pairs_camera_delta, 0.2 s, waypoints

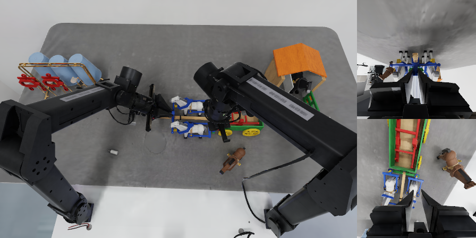R 107 13 642, -1 39 92, 18 91 -38, 18. L -30 -20 708, 79 28 54, 2 -90 43, 11. Camera 717, -2 -43 -90

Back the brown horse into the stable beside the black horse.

R: position x=+10 y=+55 z=-48 rotation rx=+3.7 ry=+3.9 rz=-17.1 grip=+5 | L: position x=+10 y=+1 z=+6 rotation rx=+0.1 ry=+0.8 rz=-0.9 grip=-11
